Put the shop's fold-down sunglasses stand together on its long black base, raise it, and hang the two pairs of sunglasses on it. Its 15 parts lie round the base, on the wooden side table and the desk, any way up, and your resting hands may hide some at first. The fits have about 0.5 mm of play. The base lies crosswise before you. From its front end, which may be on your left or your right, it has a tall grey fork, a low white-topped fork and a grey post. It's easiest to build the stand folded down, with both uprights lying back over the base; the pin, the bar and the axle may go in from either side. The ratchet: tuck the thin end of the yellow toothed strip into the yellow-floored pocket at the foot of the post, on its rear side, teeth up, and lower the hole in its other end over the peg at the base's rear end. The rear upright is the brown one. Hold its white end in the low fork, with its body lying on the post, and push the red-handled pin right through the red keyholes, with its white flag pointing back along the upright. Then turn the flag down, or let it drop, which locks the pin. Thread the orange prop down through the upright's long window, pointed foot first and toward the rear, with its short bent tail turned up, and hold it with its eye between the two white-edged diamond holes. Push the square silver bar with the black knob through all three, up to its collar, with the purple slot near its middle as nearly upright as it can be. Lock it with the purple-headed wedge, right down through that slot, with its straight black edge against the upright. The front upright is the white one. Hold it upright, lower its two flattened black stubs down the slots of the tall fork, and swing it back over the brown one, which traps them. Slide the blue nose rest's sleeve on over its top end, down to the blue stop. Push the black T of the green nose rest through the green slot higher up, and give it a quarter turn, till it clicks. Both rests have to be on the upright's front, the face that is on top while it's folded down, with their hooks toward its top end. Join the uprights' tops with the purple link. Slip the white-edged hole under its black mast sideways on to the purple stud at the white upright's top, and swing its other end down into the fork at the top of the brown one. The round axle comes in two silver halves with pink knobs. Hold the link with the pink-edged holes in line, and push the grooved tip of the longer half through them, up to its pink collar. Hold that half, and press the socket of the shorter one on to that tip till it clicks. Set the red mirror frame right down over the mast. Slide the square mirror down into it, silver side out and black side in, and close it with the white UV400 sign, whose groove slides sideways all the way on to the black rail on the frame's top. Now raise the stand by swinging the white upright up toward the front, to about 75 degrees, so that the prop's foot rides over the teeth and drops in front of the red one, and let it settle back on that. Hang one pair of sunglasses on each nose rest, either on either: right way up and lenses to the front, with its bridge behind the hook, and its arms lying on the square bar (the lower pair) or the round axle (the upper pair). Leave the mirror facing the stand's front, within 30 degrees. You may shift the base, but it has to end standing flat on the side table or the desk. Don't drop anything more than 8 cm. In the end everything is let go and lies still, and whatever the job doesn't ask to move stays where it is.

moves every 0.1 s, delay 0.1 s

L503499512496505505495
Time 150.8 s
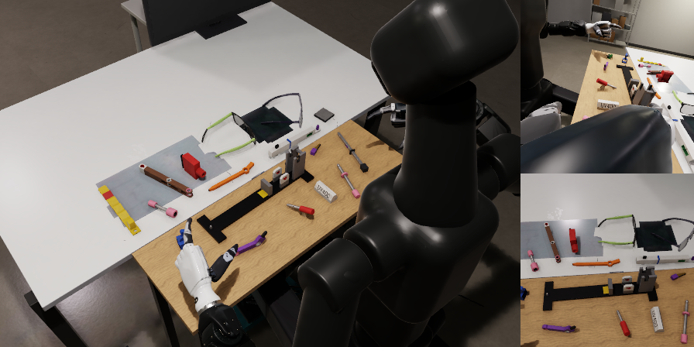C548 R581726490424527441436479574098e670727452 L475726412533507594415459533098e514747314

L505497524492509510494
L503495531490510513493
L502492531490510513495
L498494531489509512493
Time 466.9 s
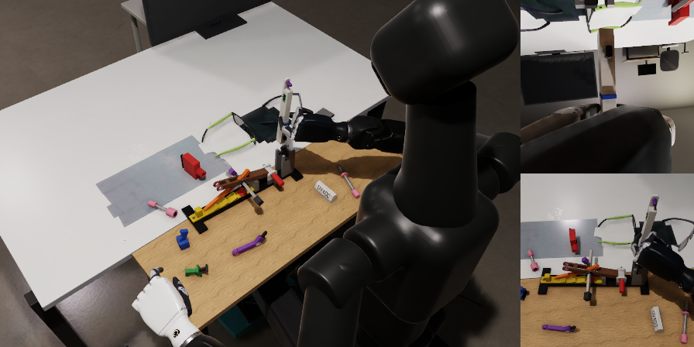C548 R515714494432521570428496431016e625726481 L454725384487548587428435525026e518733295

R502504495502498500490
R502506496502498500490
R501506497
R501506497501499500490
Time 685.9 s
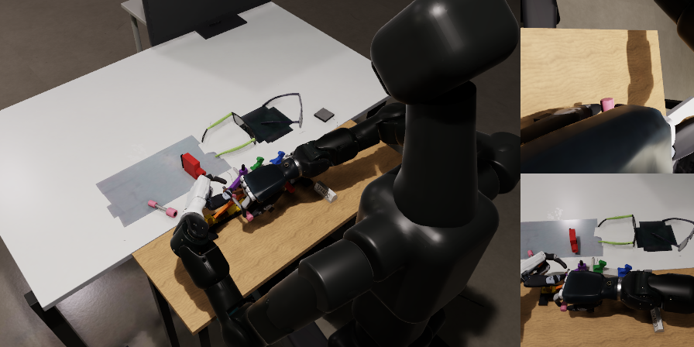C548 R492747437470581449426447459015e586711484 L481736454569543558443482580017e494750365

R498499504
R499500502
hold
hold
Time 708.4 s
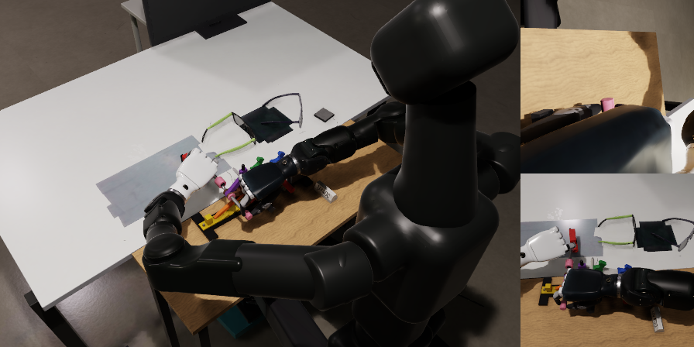C548 R492746437471580448426447458015e586711484 L465745477503560580568440543014e457706379

R499500502 L498502505
L498502507
L499501507
L500501505
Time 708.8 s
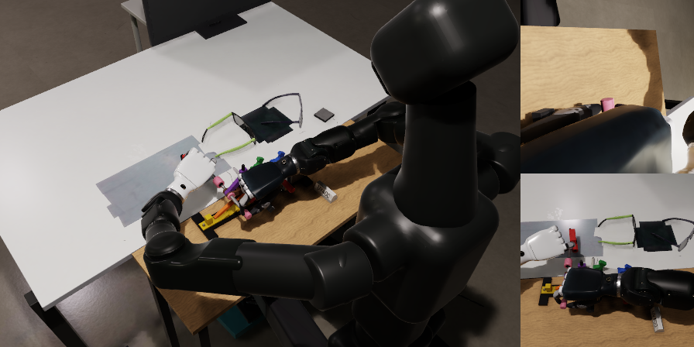C548 R491746437471580448426447459015e586711484 L465746477504561579568440543014e458706380

L500500504
L500500504
L500500504
L500500504
L499500503
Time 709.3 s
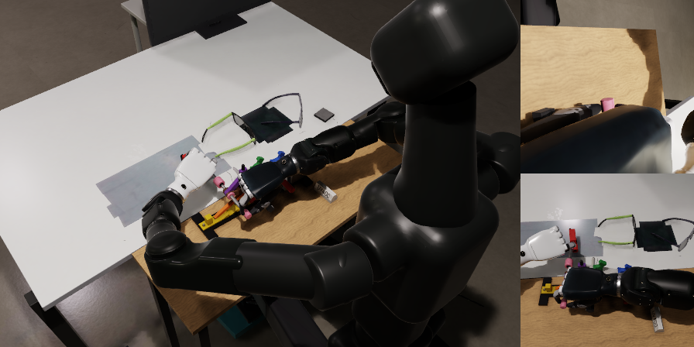C548 R491746438471581448426447459015e586711484 L465746478504561579568440542014e458706381

L498500502
L498500501
hold
hold
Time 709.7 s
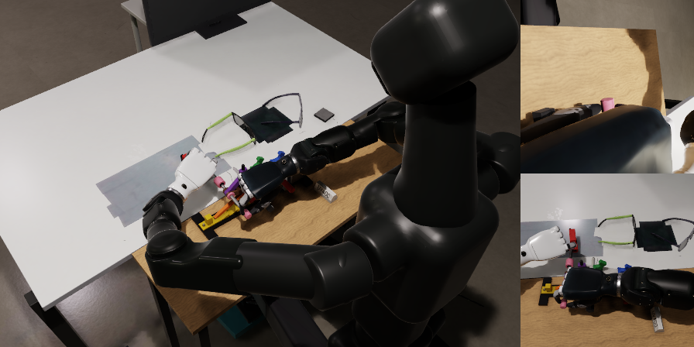C548 R491746438471581448426447459015e586711484 L465746478504561579568440543014e458706381

L500501501499501499490
L500502500498501498490
L501502500498501498490
L501502500497501498490
L501501499498500499490
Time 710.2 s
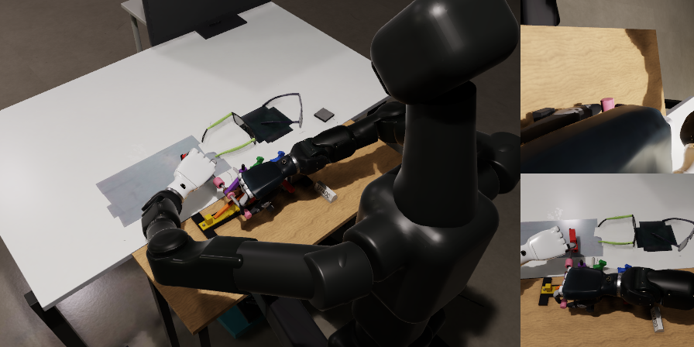C548 R491746438471581448426447459015e586711484 L465748478506564577567441544014e459706382

L501498498
L501498497
L498498496
L498498496501499499490e496493498
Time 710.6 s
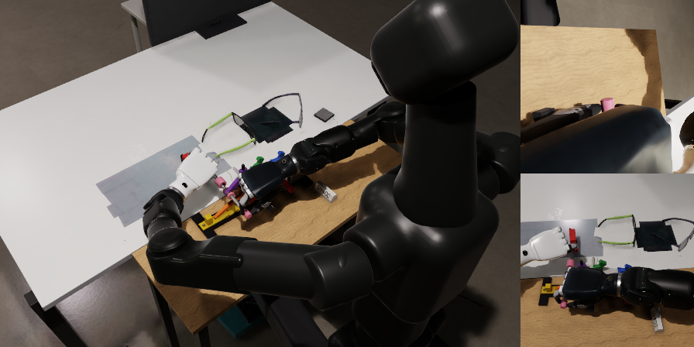C548 R491746438471581448426447459015e586711484 L466747478506564577567440544014e458705382

L499498496e496492498
L499500495
L499498497
L499499498
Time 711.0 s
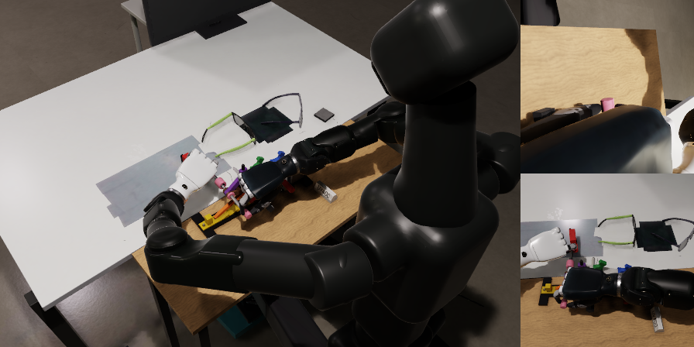C548 R491746438471581448426447459015e586711484 L466748477505563577566440545014e458704382

L499499498
L499498498
L499499498
hold
hold
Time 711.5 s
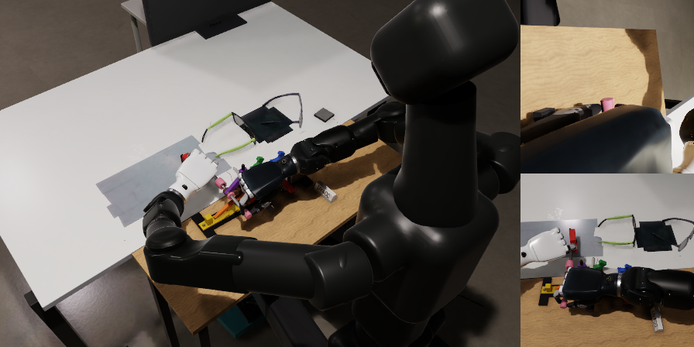C548 R491746438471581448426447459015e586711484 L466747477506563577566440544014e457704381

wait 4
L501500499
L502500497
L502500496
R500500500 L503500496
R500501500 L502500497
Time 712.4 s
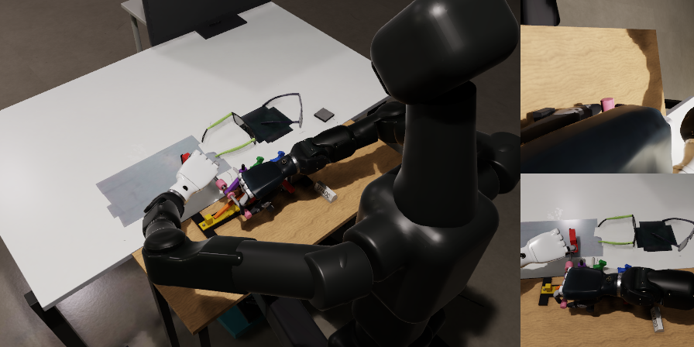C548 R491746438471581448426447459015e586711484 L467747475506564577567440544014e457703380

R499500501 L502500497
L503500497
L503500496
L503500496
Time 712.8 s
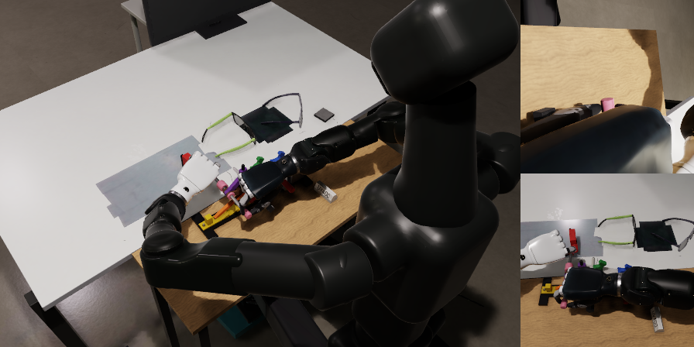C548 R491746438471581448426447459015e586711484 L467747474505564577567441545014e456703378

L504500496
L503500498
L502500499
L502500500
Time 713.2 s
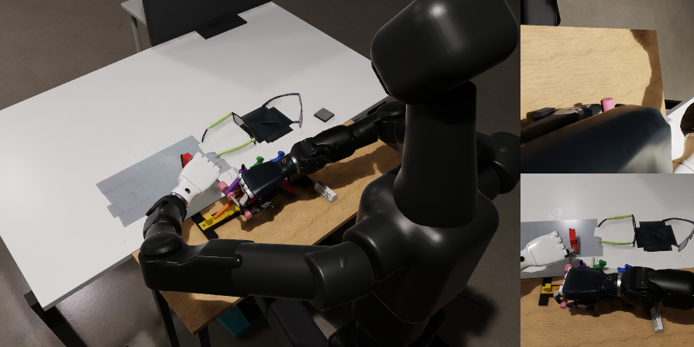C548 R491746438471581448426447459015e586711484 L468747474505564577567440545014e456703377

L502500500
L502500499
L502500500
L502500500
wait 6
R499501501 L502500498
R499500502 L503500497
L503500498
R499500502 L503500499
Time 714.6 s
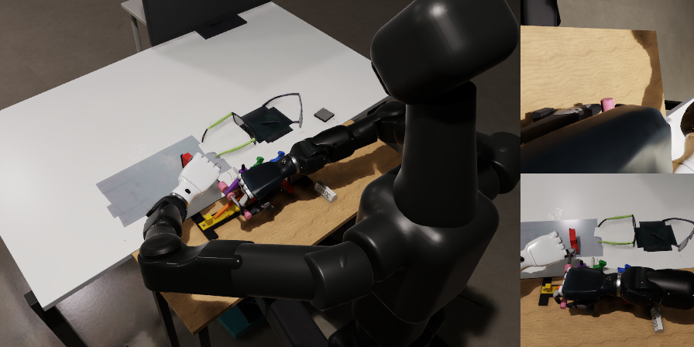C548 R491746437471580448426447458015e585711484 L468747473504563577566440545014e456703377

R500502502 L502500501
R502503501 L502499502
R502503501 L500499503
R503502500 L499500505
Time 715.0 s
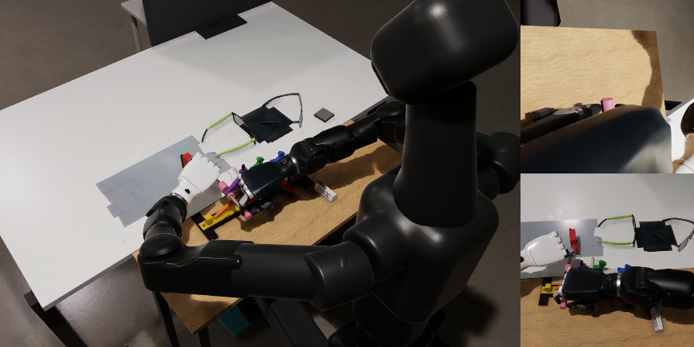C548 R491746437471580448426447458015e585711484 L468747473505563577566440545014e456703377

R503502500 L499501505
R503502499 L498501505
R503501499 L498501504
R503501499 L498501503
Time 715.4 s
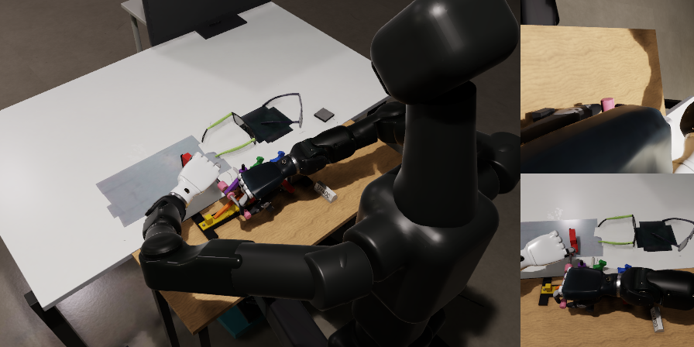C548 R491746437470580448426447459015e586711484 L468747474506563577566440544014e456703378

R503501499 L499501503
R503501499 L499501503
R503501498 L499501503
R502501498 L499501502
R502501497
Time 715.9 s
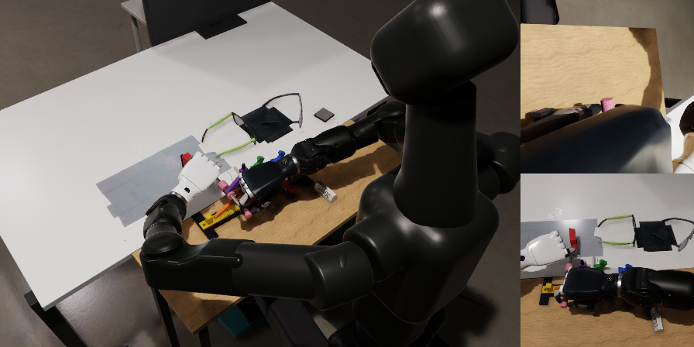C548 R491746438470581449426446459015e586711484 L468747474507563577566439544014e456704378

R502501497
R501501497
R501500498
R501500498
hold
R499499499 L499500499
R498498501 L500500497
R498498500500500500514 L499500497500500501514
R498498500500500500507 L498500498500500501509
R498499500 L499499498
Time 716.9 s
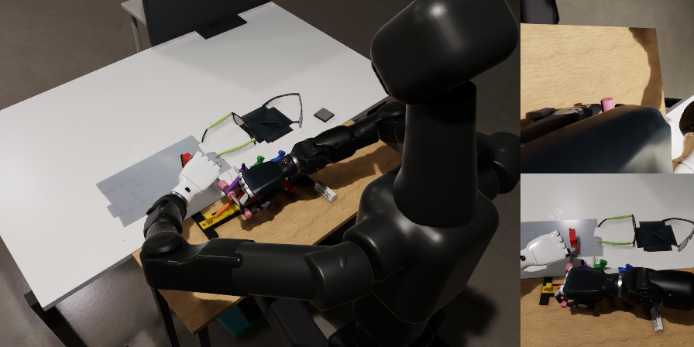C548 R491746438470580449426446459016e586711484 L468747475506563577567440544015e456704378

R499499499 L499499498
L498500498
R498499500
R499499499500500500514 L499499498500500500515
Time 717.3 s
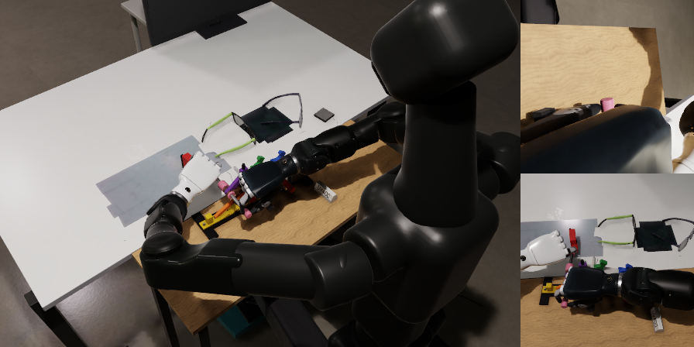C548 R491746438470581449426447459016e586711484 L468747475506563577567440544015e456703378

R499499500500500500514 L500499499500500500515
R499499499500500501508 L499499499500500500509
R499499499 L499500499500500500505
hold
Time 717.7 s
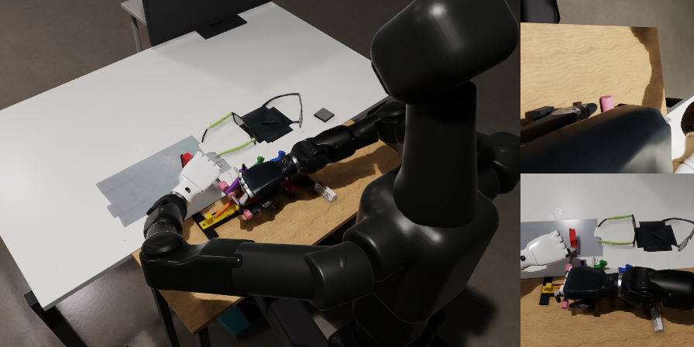C548 R491747438470581449426447459024e586710485 L468747474506563577567440544026e456703378

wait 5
R504489504
R507479509
R506473514499501500500
R503471516499502501500
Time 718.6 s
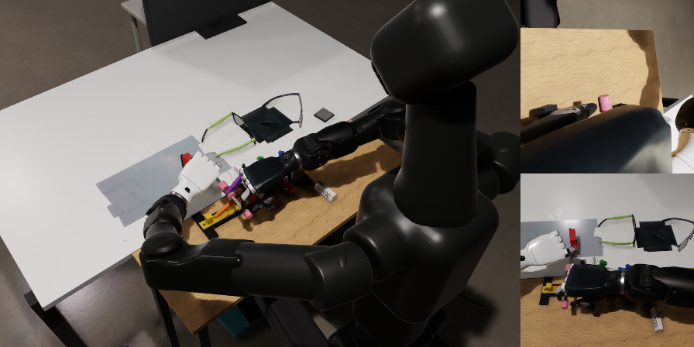C548 R493739441469580448425446461024e589707487 L468747474506563577567440544026e456703378

R501469516497505502500
R500465517495507503500
R500465517494508503500
R502466519494508503500
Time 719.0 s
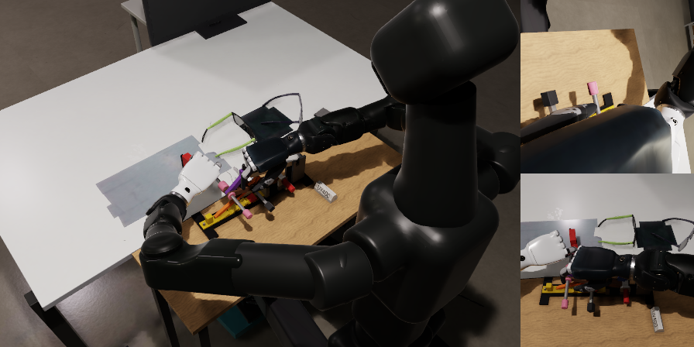C548 R492728447462575445424441472024e592704490 L468747474506563577567440544026e456703378

R505467519494508503500
R506468521494508503500
R509470522493507503500 L500493496
R512471522493507503500e520500505 L499487491
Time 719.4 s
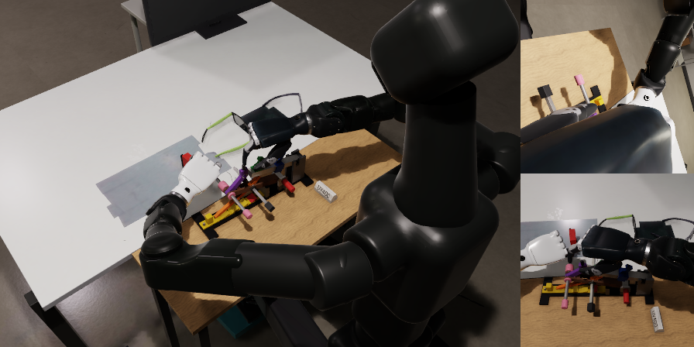C548 R494715454453567442425436486024e597701492 L469746474506563577567440544026e456702377

R513472523493508503500e521501504 L497484489
R517475523493508503500 L495481494500499501505
R520478524493508503500 L496480498499498502505
R521478525493508503500 L497479501498499503500e494477498
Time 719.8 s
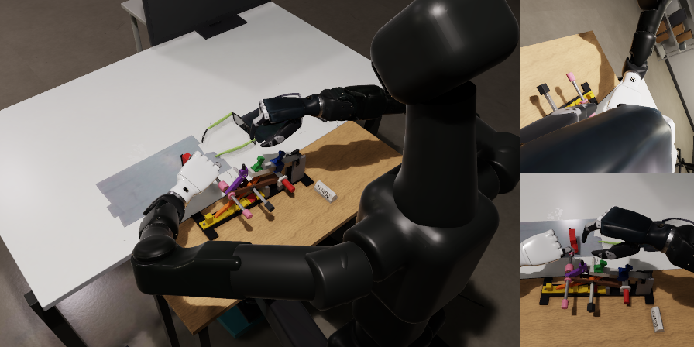C548 R500703463443558442427431502024e607700494 L468741470504565576567442546028e453696374

R522481526493508503500 L496478509496498506505e495473506
R524482526494508503500 L493479517494497510505
R526484526494508503500 L495476522495498510500
R528487525494508503500 L495482521495498510505
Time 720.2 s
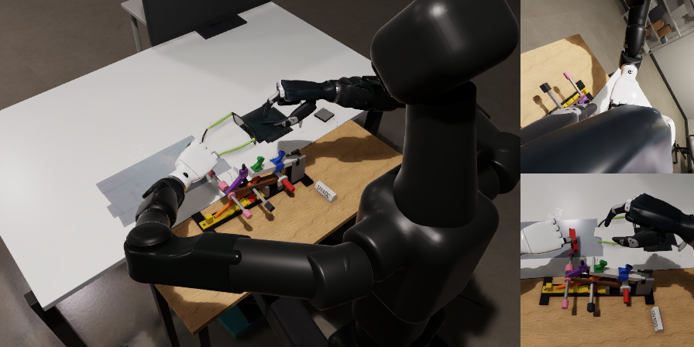C548 R507695472436551442431429514024e616699495 L464735474494571571571453553029e452689376

R530490525495508502500 L495489520494497511505
R530492525495508502500 L497494519494497510505
R531494525495508503500e535504493 L497498519495498510507
R533498524496509502500e536505491 L495503519495497511506e508487523
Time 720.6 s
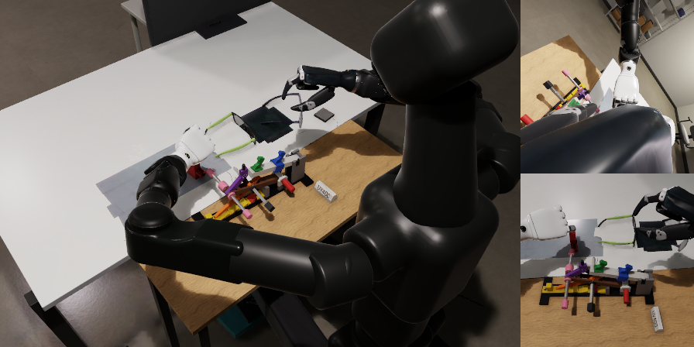C548 R520690482427543447438427528024e630699493 L459733481478575563573470561033e453683382

R534501522495508502500 L495506518495497511505e509489524
R534504521496508502500 L495509518496497511500
R535506521497509501500 L494512518496497511500
R535508519497508501500 L495517517496497511500
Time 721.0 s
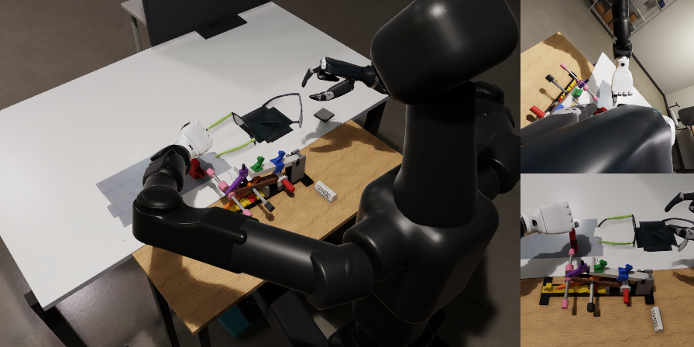C548 R530690490420538453443427538024e642700490 L455736485465575557573483567034e456681389

R536510517498508501500 L496522517496497511500
R536514516498508500500 L497525516496498511500
R536516515498508499500 L497528516496498511500
R535518515499508498500 L501519510498499506500
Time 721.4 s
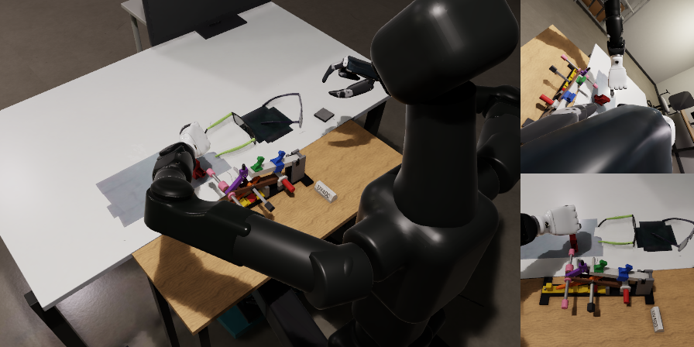C548 R543693497415535462450426545024e655699484 L450744491451570551571498571034e459683395

R535520513500508498500 L506510505
R535521511500508498500 L505503503
R535523509499508497500 L504501503
R534524508499508496500 L504501503
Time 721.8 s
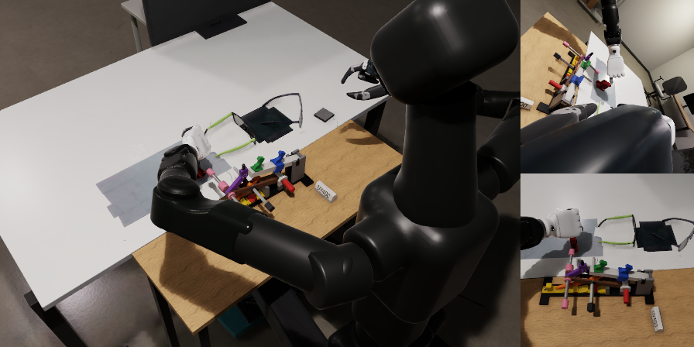C548 R556699502411535471455427551024e666696478 L451747492450570551571499571034e461685398

R534524507500508495500 L503501502
R534525506500507495500 L502500501
R534526504500507494500
R531525504499507494500
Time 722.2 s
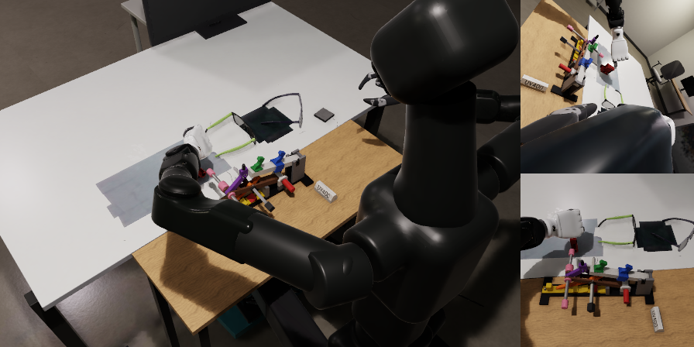C548 R570708506410541483457429555024e675691471 L451747492450570551571500571034e461686398

R521518502499505496500
R517514500499503496500
R516513499500503497500
R515512500500503497500
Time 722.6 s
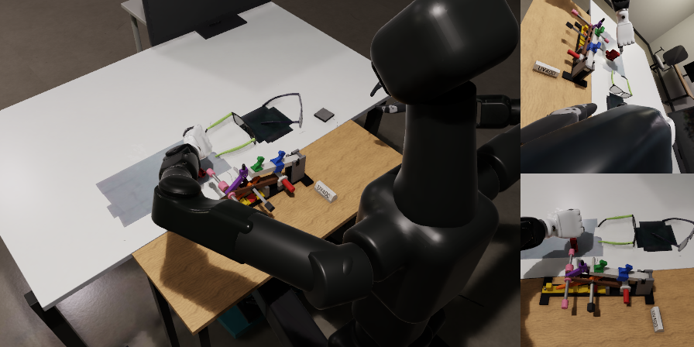C548 R576713507411544488457430558024e679688468 L451747492450570551571500571034e461686398

R513511499499502497500
R510508499
R508507499500501498500
R507506499
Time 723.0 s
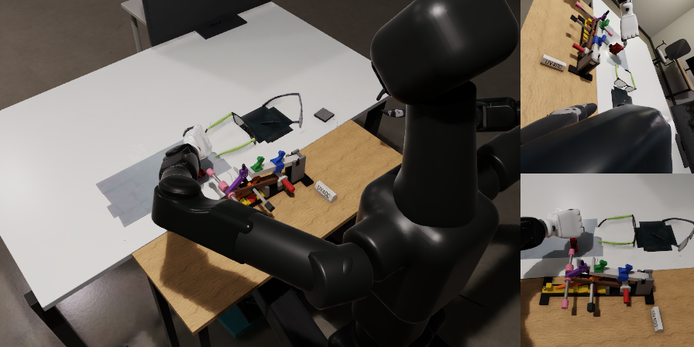C548 R580716506412546489457432559024e680686466 L451747492450570551571500571034e461686398

R507506500500501498500
R507506500
R507506500500502498500
R505504500
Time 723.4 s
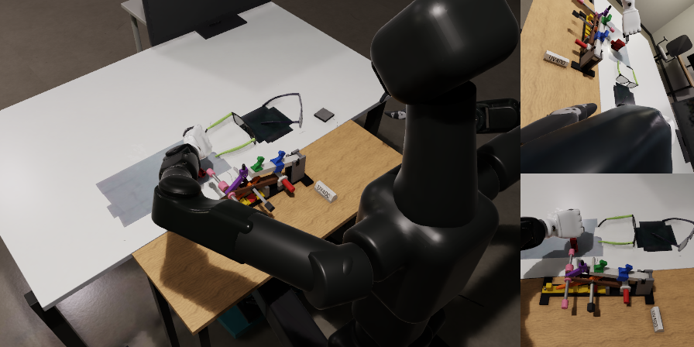C548 R583718507413548491457432560025e681685465 L451747492450570551571500571034e461686398

R502502499
hold
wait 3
R500500500500500500510
R500500500500500500510
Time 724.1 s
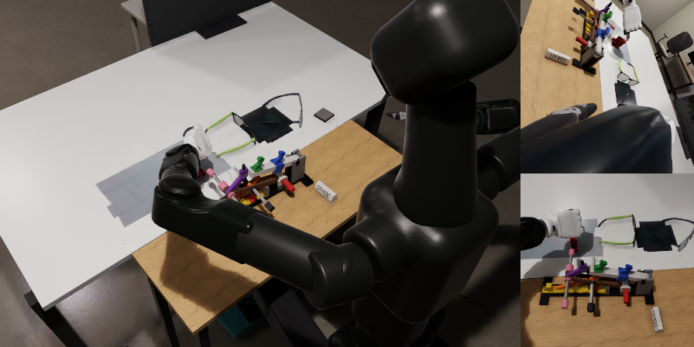C548 R583718507413548492457433560028e681684465 L451747492450570551571500571034e461686398

R500500500500500500507
hold
hold
hold
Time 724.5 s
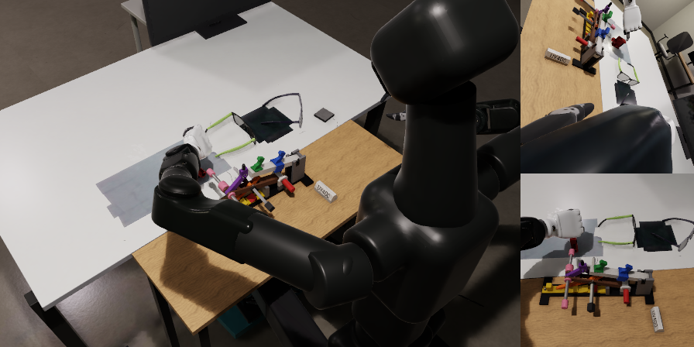C548 R583718507413548492457433560032e681685465 L451747492450570551571500571034e461686398

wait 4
R500500499e500501500
R498501498501498500500e500504500
R494502495503497501500e499509500
R491503493504496501500e497514501
R488505491505494501500e496519501
R485506489507493502500e495523501
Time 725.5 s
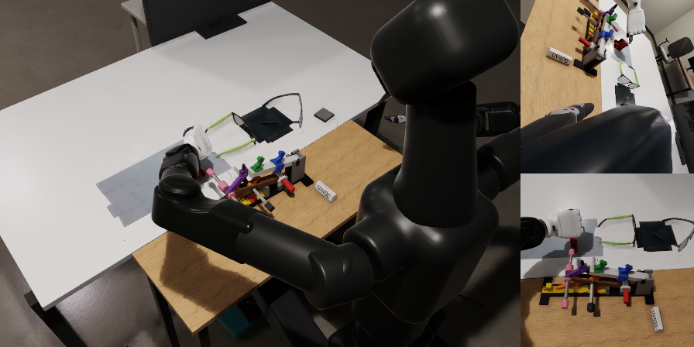C548 R580719504414549490453429553032e681689465 L451747492450570551571500571034e461686398

R482506487508493502500e493527501
R479507485508492502500e491530501
R477508483510492502500e489533500
R475509482511491502500e486536500
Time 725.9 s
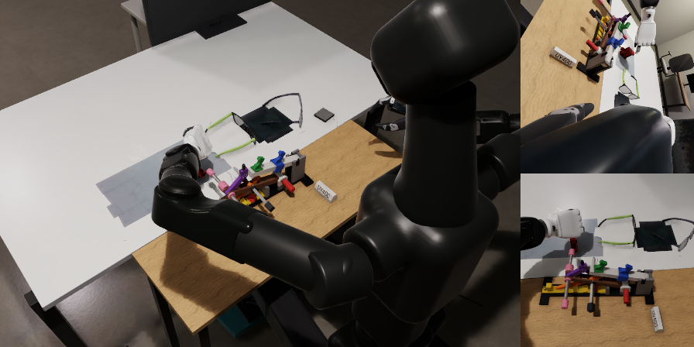C548 R573722498414550488449422536032e678699465 L451747492450570551571500571034e461686398

R472510481511491502500e483538500
R470510481513492503500e480539500
R468509480514492503500e477539499
R466510480514492502500e474540498
